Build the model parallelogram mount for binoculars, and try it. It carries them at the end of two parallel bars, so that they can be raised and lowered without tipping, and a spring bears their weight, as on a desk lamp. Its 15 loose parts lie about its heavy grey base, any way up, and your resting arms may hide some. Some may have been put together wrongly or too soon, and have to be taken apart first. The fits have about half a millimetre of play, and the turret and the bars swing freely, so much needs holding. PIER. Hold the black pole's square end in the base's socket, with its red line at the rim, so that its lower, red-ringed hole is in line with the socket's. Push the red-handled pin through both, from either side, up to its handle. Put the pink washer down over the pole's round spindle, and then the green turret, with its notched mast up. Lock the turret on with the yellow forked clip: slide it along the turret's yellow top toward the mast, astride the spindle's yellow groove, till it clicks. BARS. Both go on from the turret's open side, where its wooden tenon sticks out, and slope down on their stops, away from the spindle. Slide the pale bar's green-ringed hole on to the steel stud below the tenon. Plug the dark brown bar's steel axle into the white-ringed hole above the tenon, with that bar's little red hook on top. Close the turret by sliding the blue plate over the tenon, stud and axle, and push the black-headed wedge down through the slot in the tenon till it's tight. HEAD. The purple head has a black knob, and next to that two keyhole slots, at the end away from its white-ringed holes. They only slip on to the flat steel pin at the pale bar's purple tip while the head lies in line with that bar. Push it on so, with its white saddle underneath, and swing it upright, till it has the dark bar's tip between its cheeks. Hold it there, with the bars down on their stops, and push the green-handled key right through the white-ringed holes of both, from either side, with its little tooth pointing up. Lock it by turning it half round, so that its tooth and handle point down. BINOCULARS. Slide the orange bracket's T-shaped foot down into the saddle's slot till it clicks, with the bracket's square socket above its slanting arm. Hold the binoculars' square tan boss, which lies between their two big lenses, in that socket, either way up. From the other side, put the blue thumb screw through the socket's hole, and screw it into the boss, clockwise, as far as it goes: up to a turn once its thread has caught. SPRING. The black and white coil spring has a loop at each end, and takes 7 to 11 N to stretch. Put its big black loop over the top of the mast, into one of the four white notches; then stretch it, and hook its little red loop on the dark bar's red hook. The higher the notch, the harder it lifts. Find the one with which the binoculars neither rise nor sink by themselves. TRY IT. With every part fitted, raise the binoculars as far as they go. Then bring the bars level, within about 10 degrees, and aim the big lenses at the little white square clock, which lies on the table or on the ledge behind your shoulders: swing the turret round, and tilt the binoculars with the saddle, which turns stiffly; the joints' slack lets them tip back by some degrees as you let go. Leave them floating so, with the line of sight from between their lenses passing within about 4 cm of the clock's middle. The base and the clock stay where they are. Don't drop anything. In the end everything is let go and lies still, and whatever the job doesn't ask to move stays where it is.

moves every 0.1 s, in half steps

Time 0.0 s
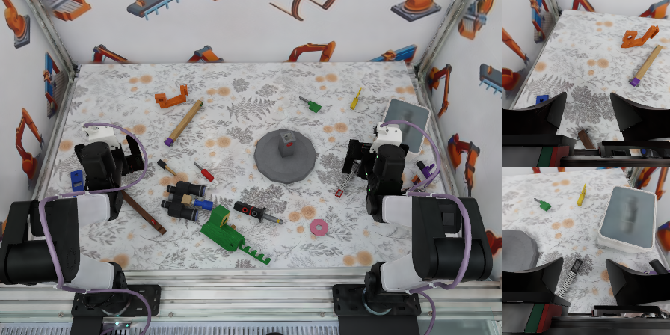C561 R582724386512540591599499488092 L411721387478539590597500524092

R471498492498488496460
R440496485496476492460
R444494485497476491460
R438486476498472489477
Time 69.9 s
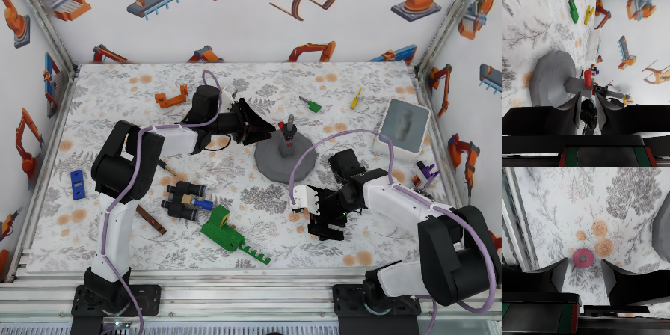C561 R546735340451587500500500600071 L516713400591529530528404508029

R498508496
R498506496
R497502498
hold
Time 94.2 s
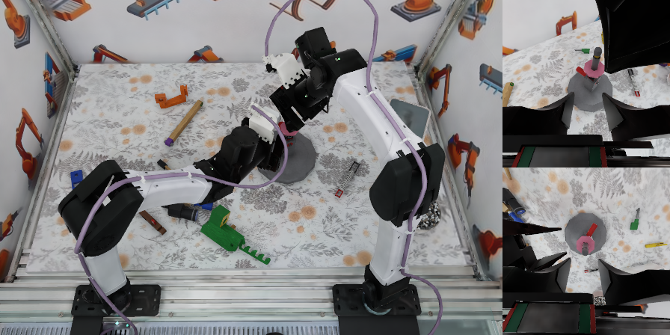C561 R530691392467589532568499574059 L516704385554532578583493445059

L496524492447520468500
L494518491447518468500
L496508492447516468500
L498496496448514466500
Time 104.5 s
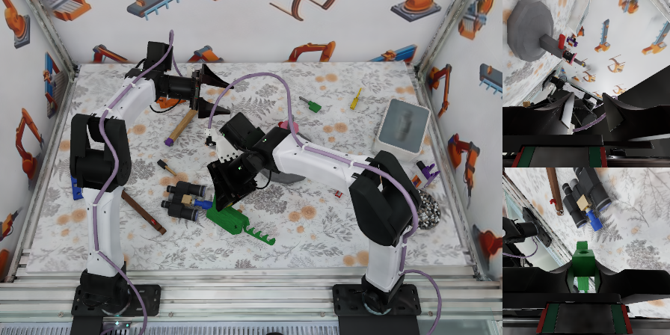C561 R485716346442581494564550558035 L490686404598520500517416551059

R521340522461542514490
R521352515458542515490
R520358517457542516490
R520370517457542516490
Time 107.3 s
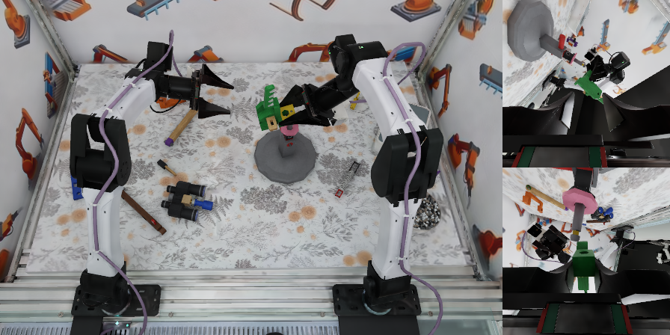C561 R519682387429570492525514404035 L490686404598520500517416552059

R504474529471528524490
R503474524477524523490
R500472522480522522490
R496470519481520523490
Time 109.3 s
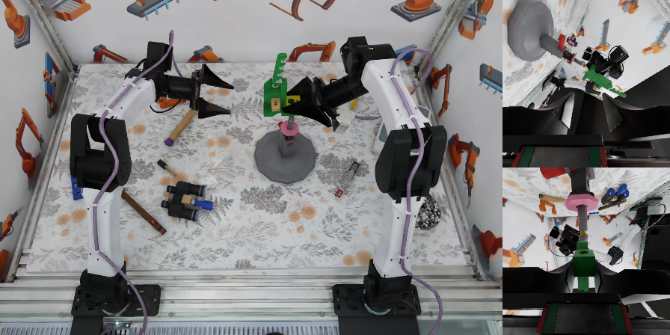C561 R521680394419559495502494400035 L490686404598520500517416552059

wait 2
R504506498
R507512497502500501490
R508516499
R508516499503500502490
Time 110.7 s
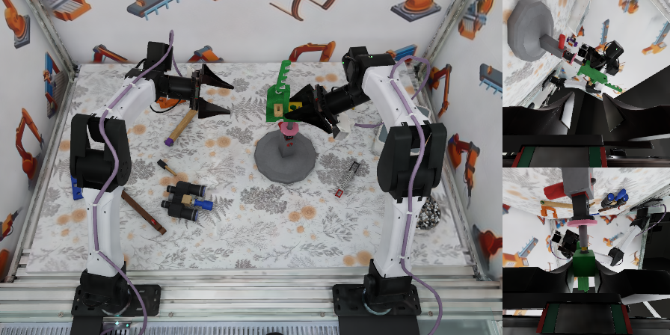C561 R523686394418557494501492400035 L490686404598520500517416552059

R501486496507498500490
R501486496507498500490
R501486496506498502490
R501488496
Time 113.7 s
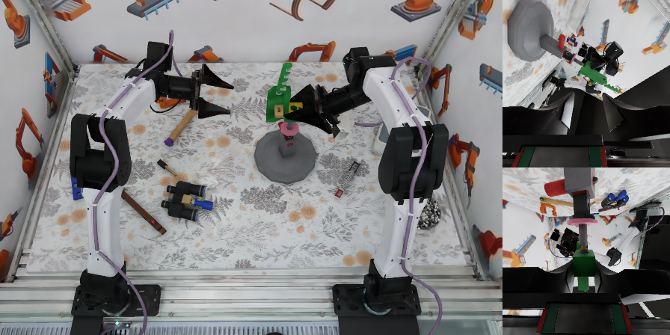C561 R523685393417556496503496400035 L490686404598520500517416551059

R501482498
R501484498
R502492497
R502492497
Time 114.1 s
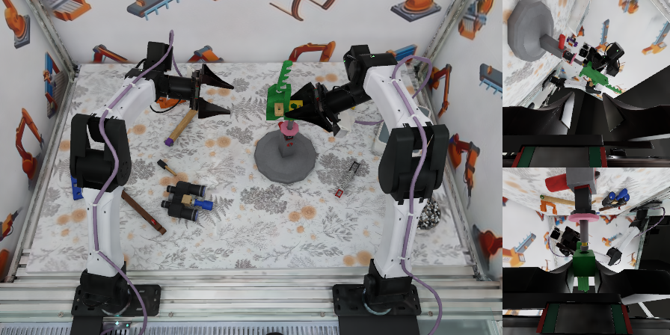C561 R523684394417556496503497400035 L490686404598520500517416551059

R502492497
R502494497
hold
hold
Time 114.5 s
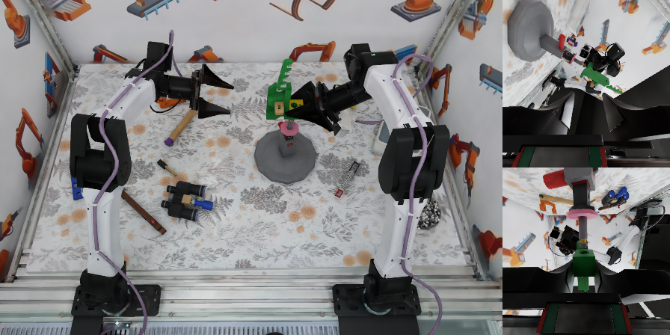C561 R523683393417556496503496400035 L490686404598520500517416551059

hold
hold
R500504503
R500504503
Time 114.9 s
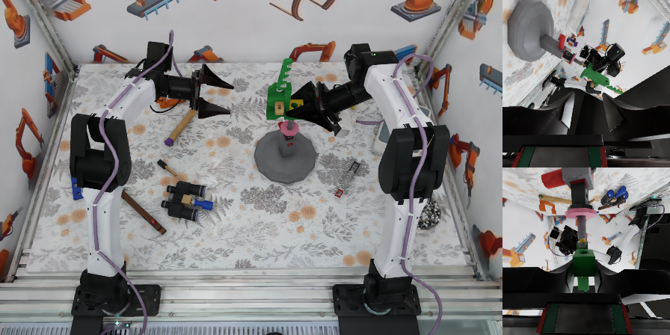C561 R523683393417556495503496400035 L490686404598520500517416551059

R500504503
R500506503
R500506503
R500510503
R500516503500500497490
R500516503
R500514503
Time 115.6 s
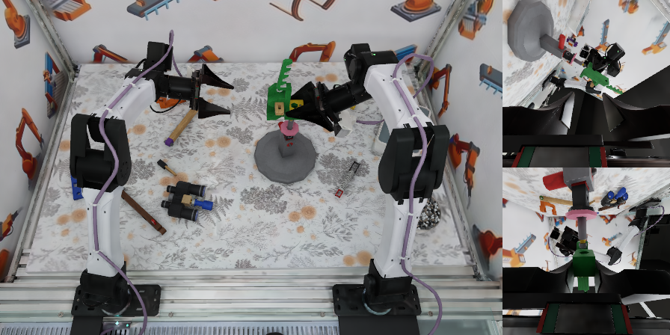C561 R524683393418557495503496400035 L490686404598520500517416551059

R499512502
R499510502
R499510502
R499510502
R499510502
R499508502
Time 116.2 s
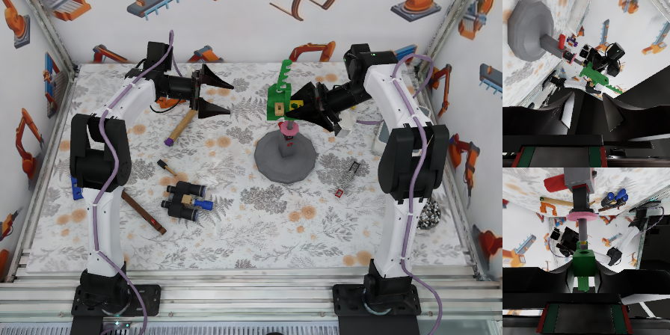C561 R524684393418557495503496400035 L490686404598520500517416551059

R499506502
R499504502
hold
hold
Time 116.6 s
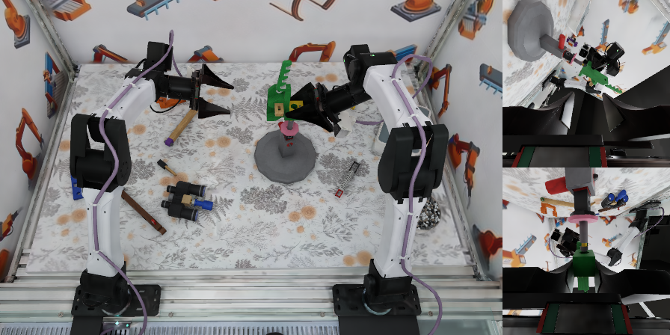C561 R524685394418557495503496400035 L490686404598520500517416551059

hold
hold
R498500499
R497500498499500502490
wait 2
R497496500
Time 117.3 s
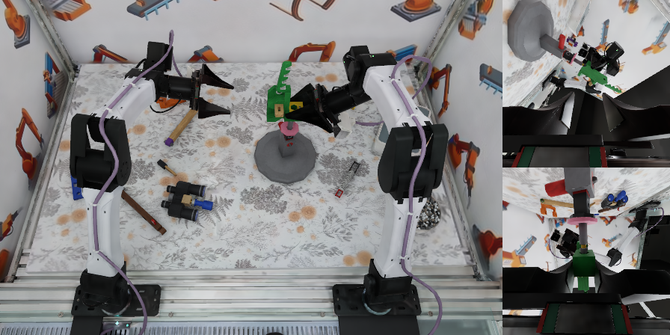C561 R524685394418557495502495400035 L490686404598520500517416551059

R497494500
R500494500
R500494500
R500494500
R498494499
R498496499
R498496499
R500496500
R500496500
R500496500
R500488500
R501480498
R500480500
R501480498
R500486497
R501488496
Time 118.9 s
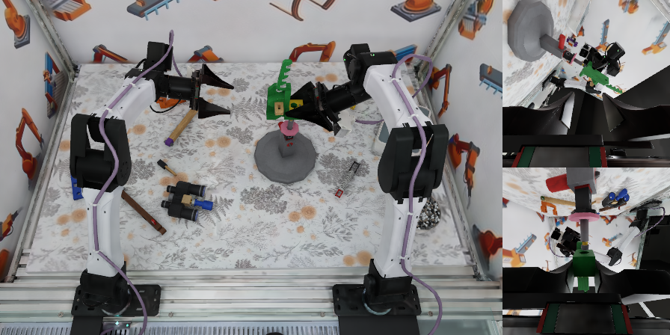C561 R523684394418557496502496400035 L490686404598520500517416551059

R501490496
R501490496
R500490497
R500494497
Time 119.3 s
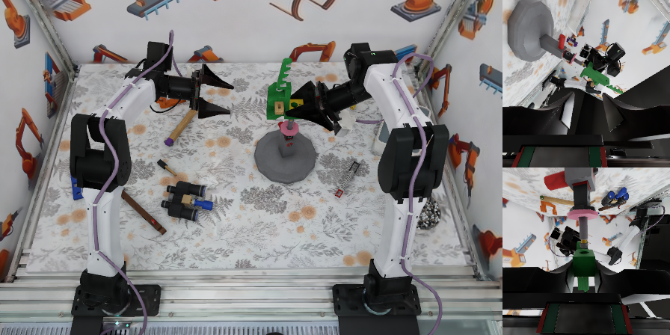C561 R523683394418557496502496400035 L490686404598520500517416551059

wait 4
R499506502
R499512502
R499514502
R499514502
R499514502
R499514502
R499514502
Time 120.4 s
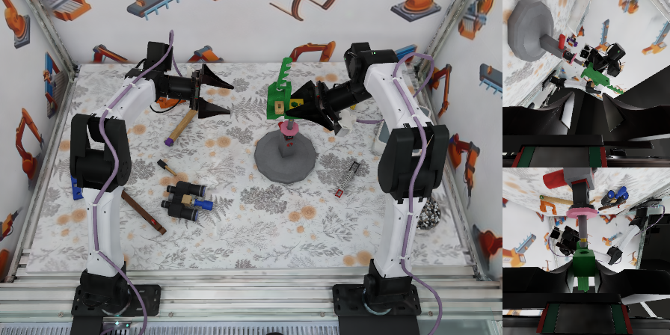C561 R523683394418557495502495400035 L490686404598520500517416551059

R500514503
R500510503
R499506504
R500504503
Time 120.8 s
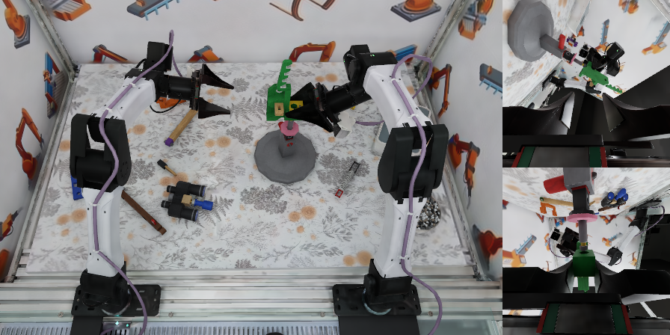C561 R523684394418557495502495400035 L490686404598520500517416551059

R500500503
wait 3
R498504499
R498506499
R498510499
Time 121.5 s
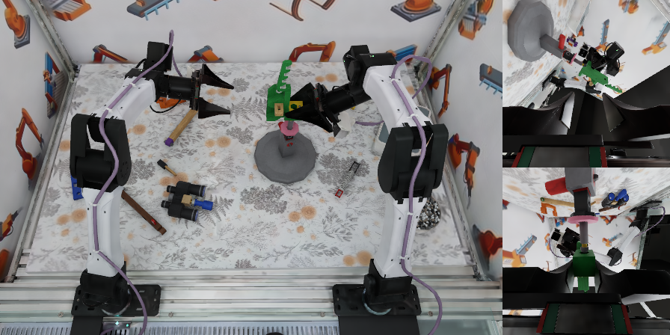C561 R523685394418557495502495400035 L490686404598520500517416551059

R498510499
R498506499
hold
hold
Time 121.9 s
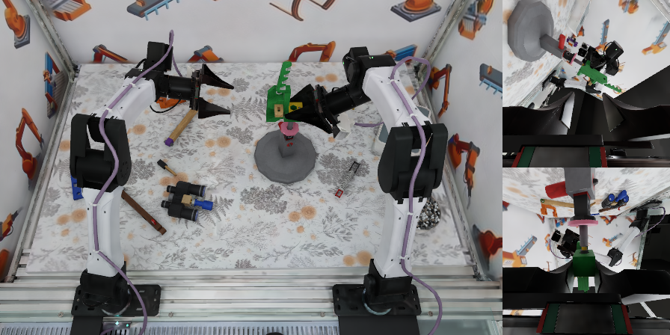C561 R523686394418557495502495400035 L490686404598520500517416551059

hold
R500506497
R500512497
R500514500
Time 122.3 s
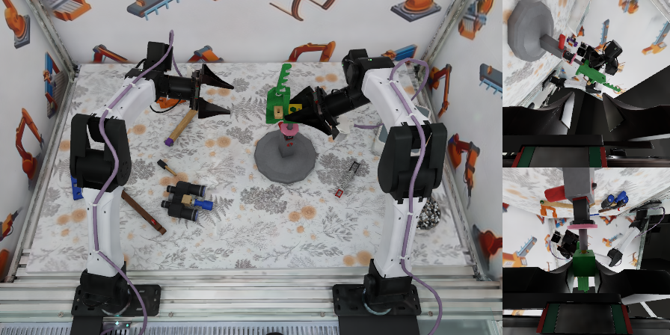C561 R523688394418556495502494400035 L490686404598520500517416551059

R500512500
R500512500
R500514500
R500512500501500498490
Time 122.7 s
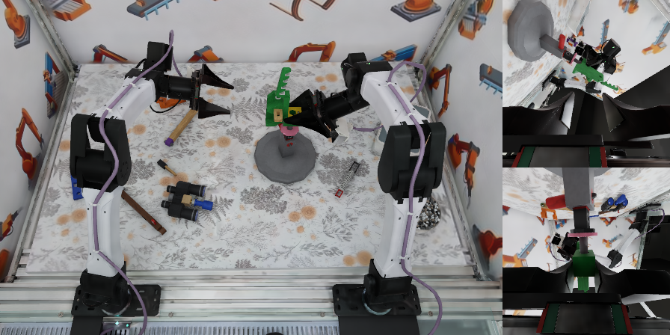C561 R523690394418556495502494400035 L490686404598520500517416551059

R500512500
R500508500
R500504500
hold
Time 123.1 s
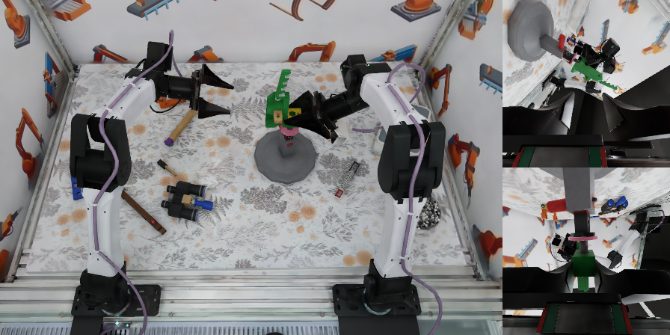C561 R523691394418556495502494400035 L490686404598520500517416551059

hold
R500506500
R500512500
R500518500
R500520500
R500522500
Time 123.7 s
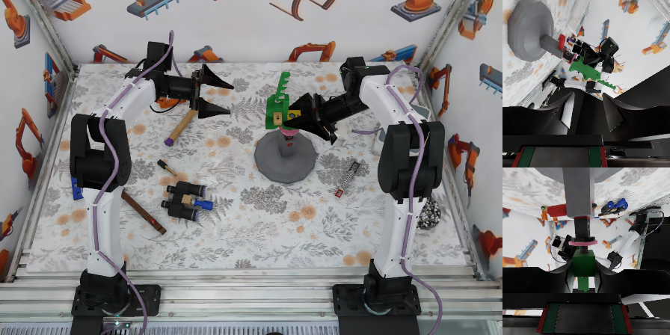C561 R523694394418556495502495400035 L490686404598520500517416551059

R500522500
R500516500
R500516500
R500518500
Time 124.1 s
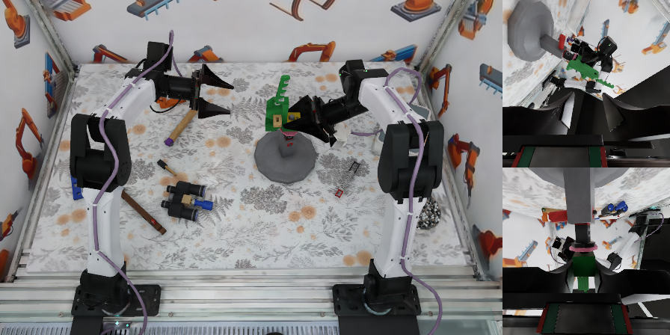C561 R523696394418556496502495400035 L490686404598520500517416551059

R500516500
R500512500
R500508500
R500508500
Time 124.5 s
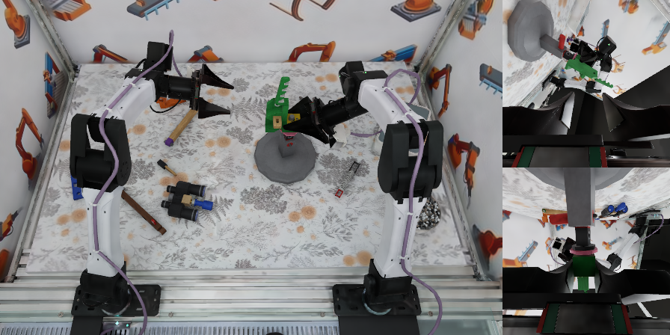C561 R523697394418557496502495400035 L490686404598520500517416551059

R500508500
R500508500
R500508500
R500508500
R500508500
R500508500
R500506500
R500506500
R500506500
R500504500
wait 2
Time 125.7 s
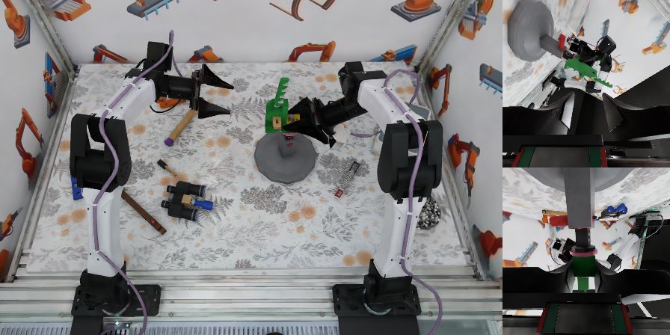C561 R523697394418557495502495400035 L490686404598520500517416551059

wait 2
R500500500500500500514
R500500500500500500514
R500502500500500500513
R500500500
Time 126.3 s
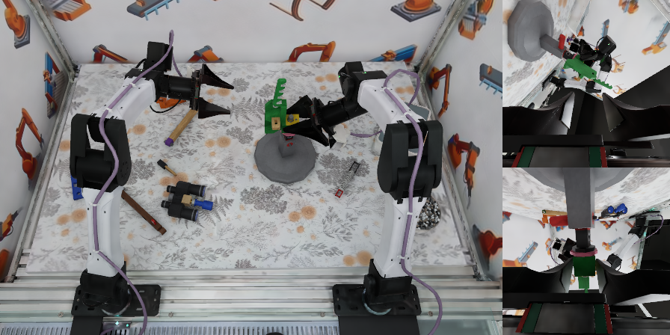C561 R523697394418557495502495400048 L490686404598520500517416551059

R500500500
R501500498
R500500500
R507496500
R516490501
R522486500
R526480498
R548464502
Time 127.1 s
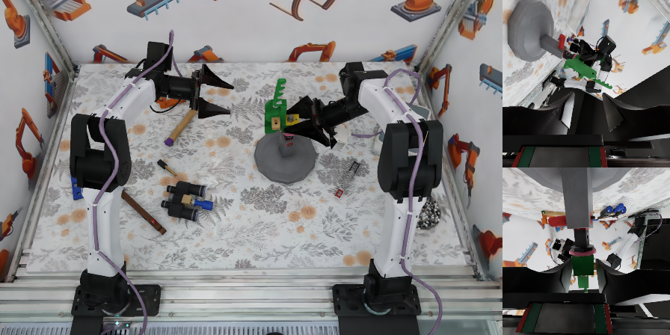C561 R524697393418557495502494400048 L490686404598520500517416551059

R565450504
R555458502
R535474492
R513488485
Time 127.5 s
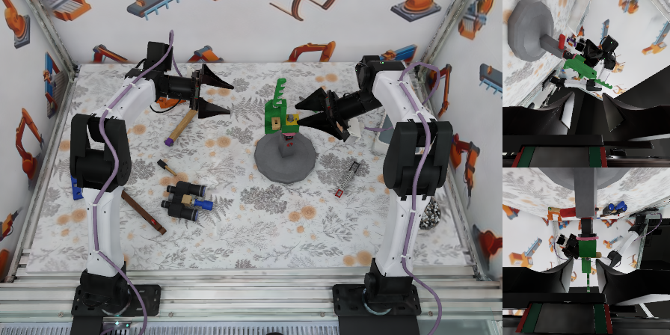C561 R531692395418557497501496400048 L490686404598520500517416551059

R506492487
R506490492
R505490493
R505490496
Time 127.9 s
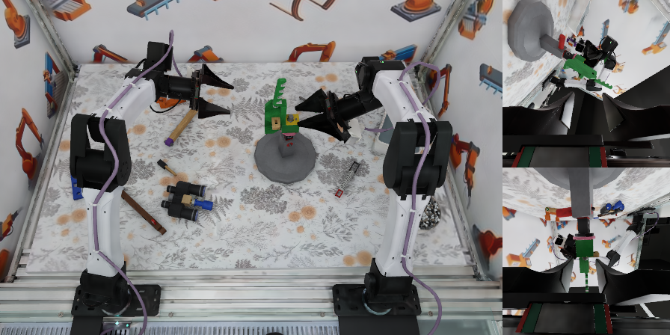C561 R531692394418557495502495400048 L490686404598520500517416551059

R504492498
R504496501
hold
R503500502
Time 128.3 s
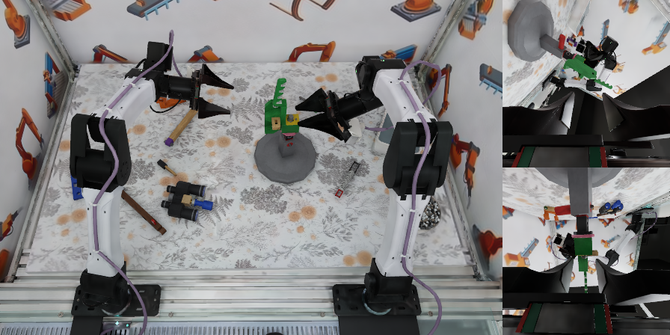C561 R531691393418557494503495400048 L490686404598520500517416551059

R503500502
hold
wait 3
R502492497513496492492
R506484492524490483492
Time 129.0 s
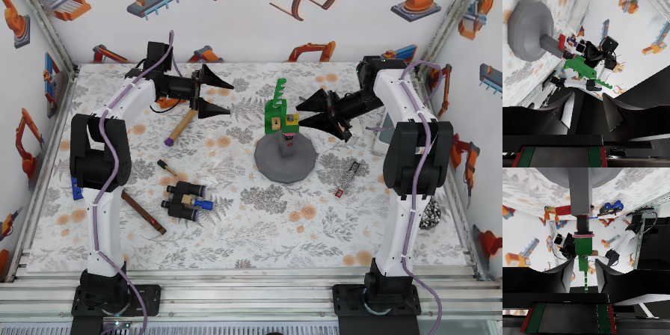C561 R532691394418557495503496400043 L490686404598520500517416551059

R509476487536486476494
R510464485545482470500
R511454481551480469500
R511448481556478468500
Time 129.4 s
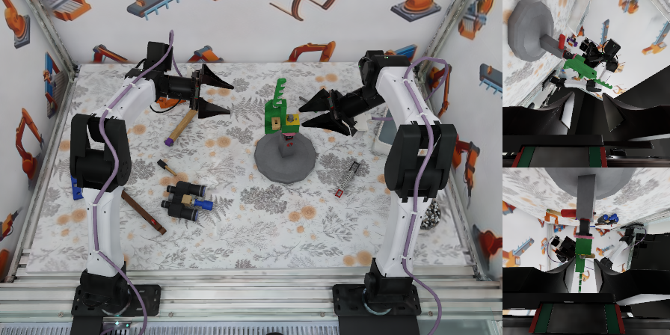C561 R534691393425567498510509401040 L490686404598520500517416551059

R511450481556478466500
R507458483557478464500
R506462487555478463500
R509466491558478462500
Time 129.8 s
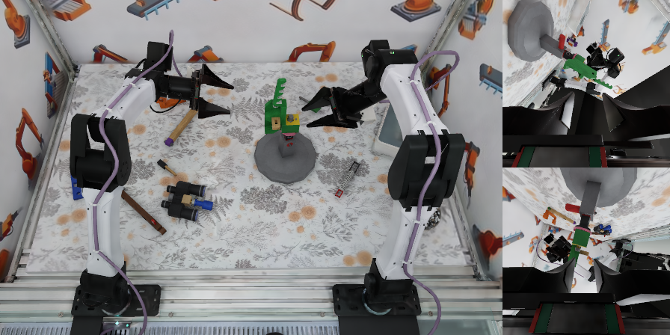C561 R536687390435576506522526406040 L490686404598520500517416551059

R512472496558480462500
R514476498556480461500
R516484499555480460500
R515488503556482458500
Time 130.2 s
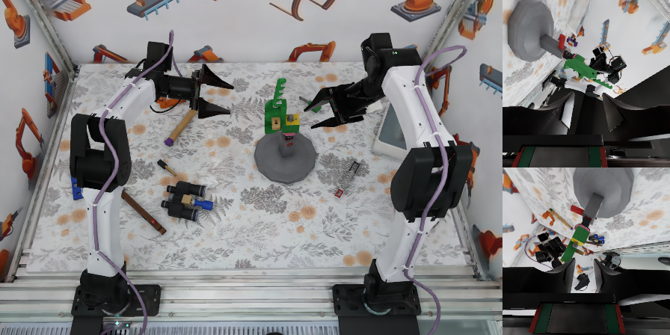C561 R538685387447583516536539415040 L490686404598520500517416551059

R517490507556482458500
R518488510557482457500
R520488517557484457500
R522490520557486457500
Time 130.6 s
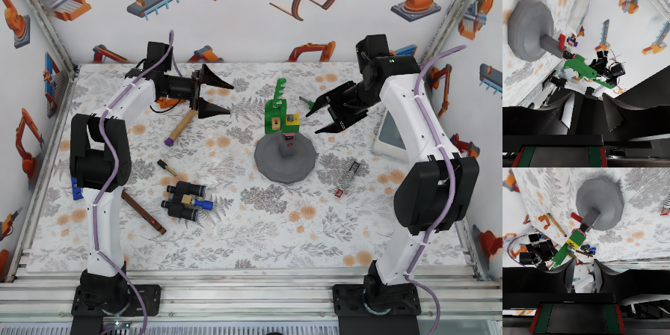C561 R540687386460588526551545427040 L490686404598520500517416551059

R524492524558486455500
R525490530558488455500
R526490536559488454500
R529488539561490455500
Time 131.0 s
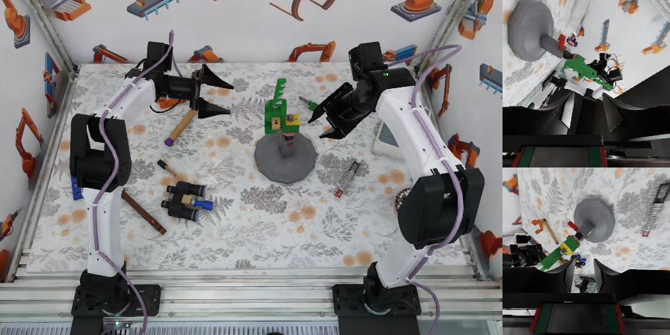C561 R543691385474589538565545439040 L490686404598520500517416551059

R531492543559492454500
R532490549560492452500
R533490555560494452500
R535490558560496452500
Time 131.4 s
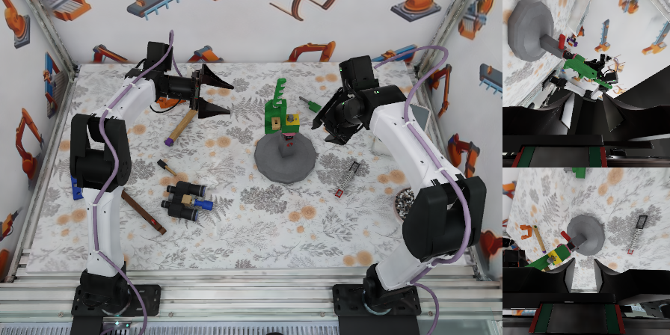C561 R547697387489586550578539451040 L490686404598520500517416551059

R537490565562498453500
R540488569563500451500
R542488576563502451500
R543486581563504451500
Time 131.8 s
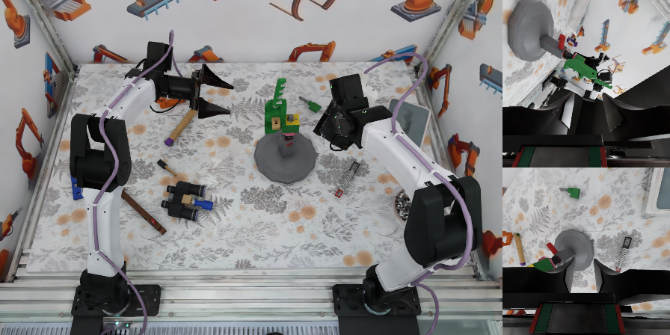C561 R552706391505578562587527460040 L490686404598520500517416551059

R547486589563508451500
R548490595562510453500
R536484581551510465500
R537492580546512466500
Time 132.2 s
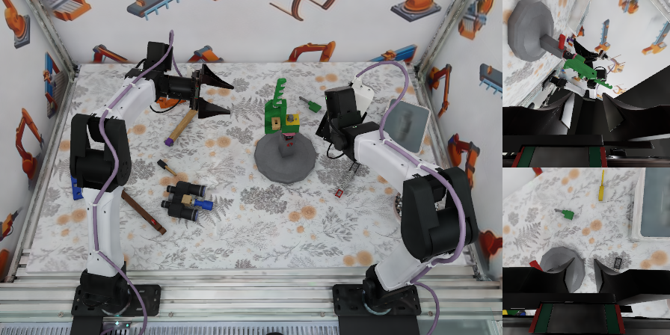C561 R558712399519565574592515463040 L490686404598520500517416551059

R539496581545512468500
R543502581545514468500
R548508582541514470500
R553502585539516471500
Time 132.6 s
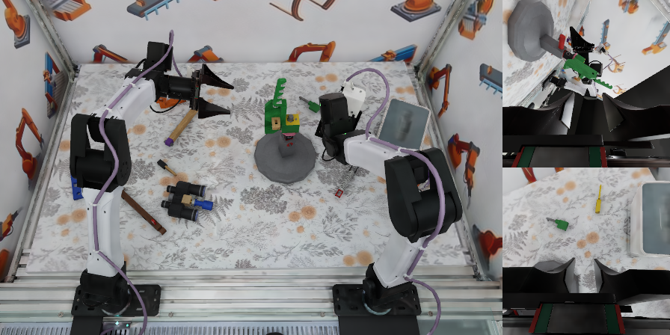C561 R562721408528555578593504463040 L490686404598520500517416551059

R560496588540516474500
R547478569537514482500
R543470571538514485500
R539462576538512487500
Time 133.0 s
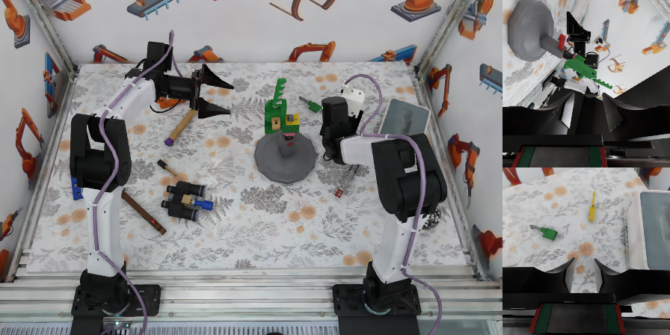C561 R569728415535549580592498461040 L490686404598520500517416551059

R543468581535514488500
R543470574532514488500
R530456558530512492500
R523448550531510495500
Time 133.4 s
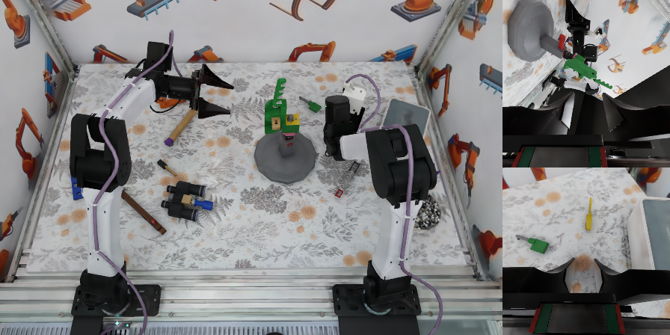C561 R574733422538545580591495459040 L490686404598520500517416551059

R522448549529508496500
R524454549528510495500
R523460543525508496500
R519462540524508497500
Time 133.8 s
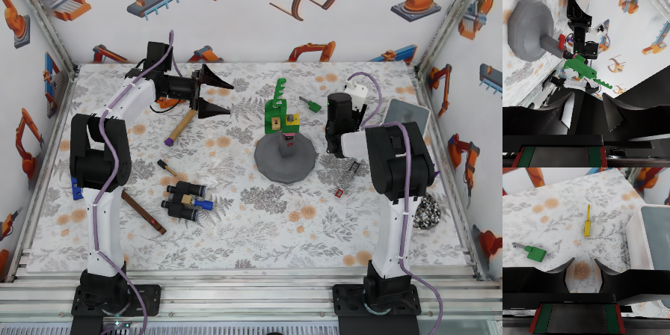C561 R576733426540543581591494458040 L490686404598520500517416551059

R516458540526508498500
R515458542526506498500
R516458540526506498500
R514458536524506497500
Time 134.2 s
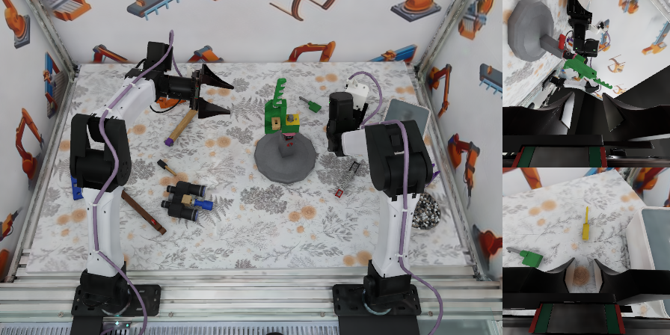C561 R578734428541542581590494458040 L490686404598520500517416551059

R509456533523504499500
R504452529523504499500
R503454527523504499500
R503454527523504499500
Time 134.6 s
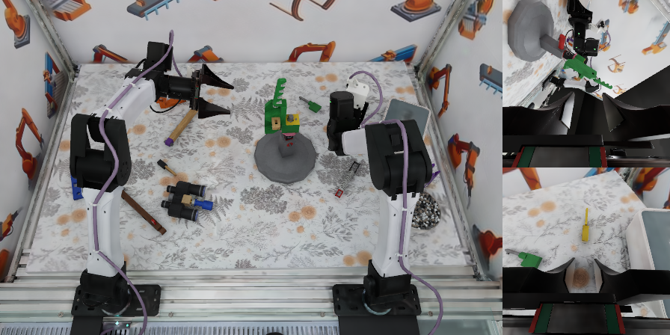C561 R578734429541542581590494457040 L490686404598520500517416551059

R504454525523504499500
R503458524522504500500
R505464518519506501500
R505474513514506500500
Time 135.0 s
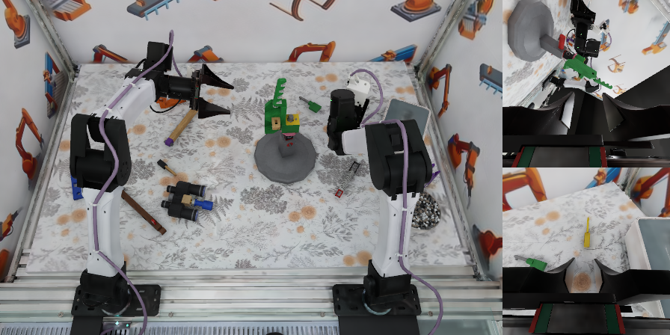C561 R578731431541537583590496457040 L490686404598520500517416551059

R504482508510504500500
R502490504
hold
hold
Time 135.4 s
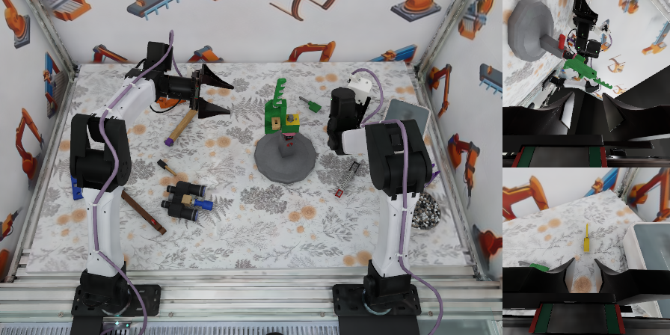C561 R579728432543533584589498455040 L490686404598520500517416551059

R500504497
R500504497
R500504497
R500504497
R500504497
R500504497
R500504497
R500504497
R510516514
R518524530497502498500
R518522530
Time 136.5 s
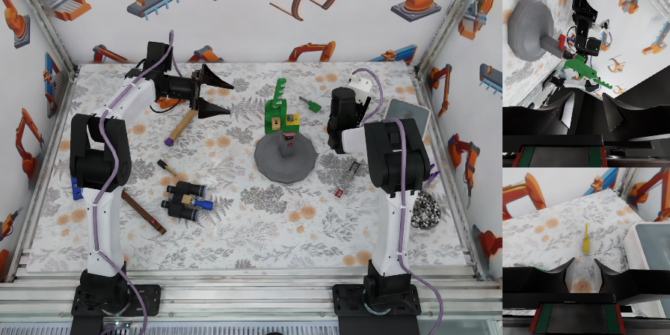C561 R580731434544533583589498454040 L490686404598520500517416551059

R517520531
R515514528
R513512531498500499500
R512514525
